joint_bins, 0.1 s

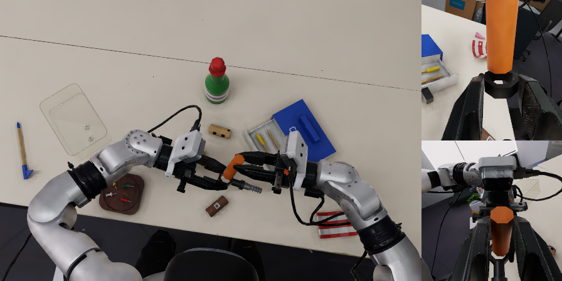R joints -47 -71 36 -16 90 22 44, 252 -24 214, 7 99 -7, 93 -9 -35, 19. L joints -56 61 -57 -7 -75 16 -55, 229 1 152, -18 -96 -21, -93 10 34, 28. Camera 88 7 970, 25 3 -97, 14 -99 0

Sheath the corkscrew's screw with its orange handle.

133 134 127 138 131 121 135 0 138 129 131 131 123 119 126 0
